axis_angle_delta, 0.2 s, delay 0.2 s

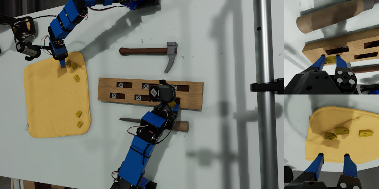R 311 -124 77, 56 33 -76, -48 88 3, 36. L -108 25 72, -17 -40 -90, 95 -32 -3, 25. Camera -273 -21 699, 38 2 -93, -92 -3 -38

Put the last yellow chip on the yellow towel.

right position: -1.3 -0.8 2.9; rotation: 0.51 -0.86 -0.01 1.8; gripper: 3.7
left position: 5.7 1.5 0.5; rotation: 0.01 0.00 1.00 8.9; gripper: 0.0
